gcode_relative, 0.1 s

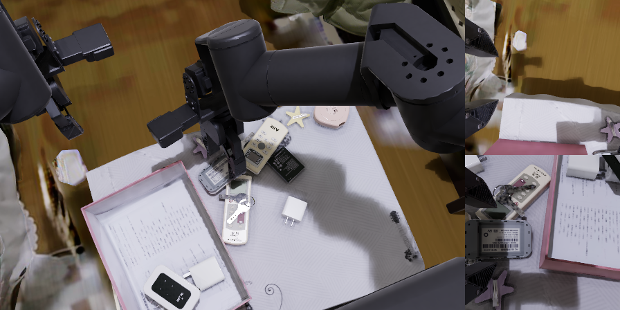R 409 0 46, -34 5 -94, 89 32 -31, 72. L 537 250 153, -1 0 -100, -98 -19 1, 58. Camera 159 55 905, 29 -9 -95, -29 -96 0

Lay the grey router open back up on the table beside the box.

T1 G91 G1 X-2.2 Y1.0 Z-4.4 A0.0 B0.0 C0.0 S71.8
T2 G91 G1 X0.0 Y0.0 Z0.0 A0.0 B0.0 C0.0 S59.0
